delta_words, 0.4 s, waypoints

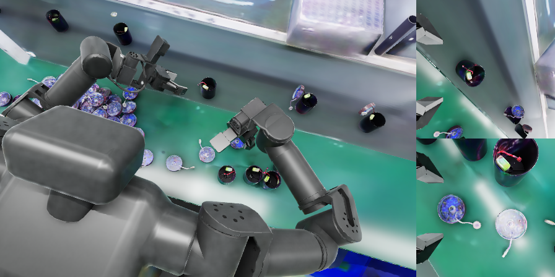R 125 855 265, 0 100 0, -62 0 78, 78. L -92 814 455, 69 71 15, 49 -30 -82, 81. Camera 921, 1 96 29, 100 -1 0

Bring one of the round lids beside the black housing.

R down 25 away 1 ccw 2 close 1 L right 0 tipaway 0 close 1
